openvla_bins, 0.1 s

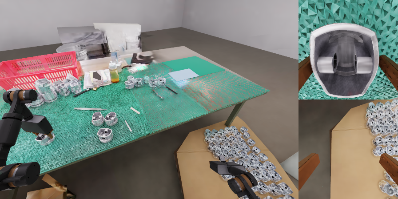R 424 398 807, 1 24 97, 100 4 -2, 72. L -585 202 721, -1 76 65, 99 11 -11, 72. Base. Camera 663, 1 -77 -64

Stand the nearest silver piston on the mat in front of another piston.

128 128 128 128 128 128 255 128 124 125 128 128 128 254 128 128 128
